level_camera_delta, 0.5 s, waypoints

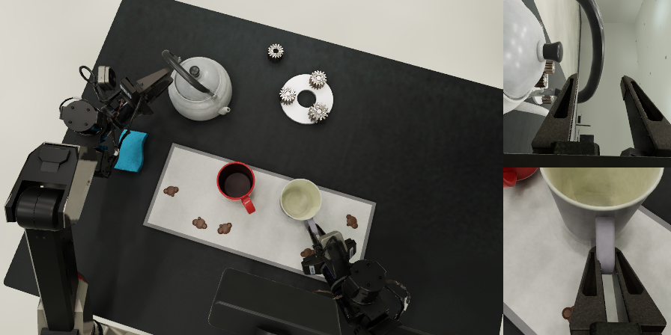R 138 733 5, -31 58 76, 92 0 38, 12. L -190 646 333, 73 1 68, 1 -100 0, 40. Camera 810, 0 98 20, 100 0 0

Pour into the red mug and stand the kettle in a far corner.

R500500500500500500488 L499504501499500500501
